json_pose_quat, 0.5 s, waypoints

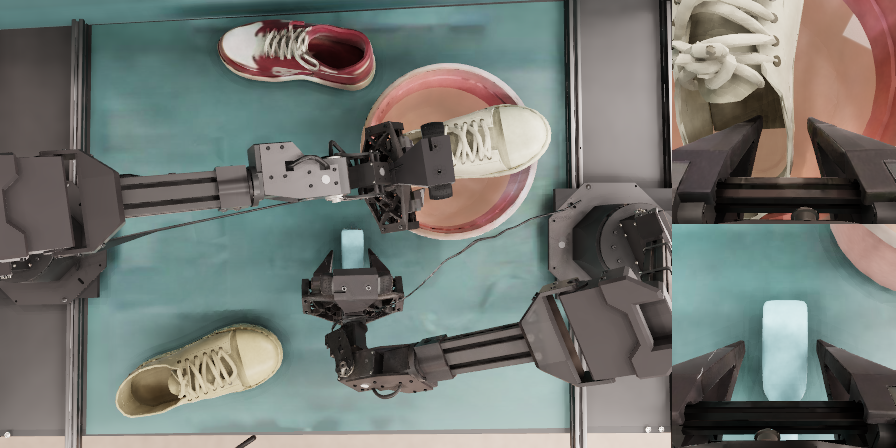R -22 -37 42, 74 3 -67, 3 -100 -1, 56. L 100 -137 95, 10 -62 -78, -99 -15 0, 33. Camera 4 -9 854, 3 0 -100, 0 -100 0
{"right": {"position": [-0.022, -0.037, 0.042], "rotation": [0.009, -0.913, -0.012, -0.408], "gripper": 0.056}, "left": {"position": [0.100, -0.137, 0.095], "rotation": [0.216, 0.716, -0.613, 0.254], "gripper": 0.033}}

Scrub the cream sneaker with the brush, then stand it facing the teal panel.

{"right": {"position": [-0.019, -0.040, 0.033], "rotation": [0.003, -0.911, -0.003, -0.413]}, "left": {"position": [0.102, -0.146, 0.081], "rotation": [0.214, 0.717, -0.615, 0.248]}}
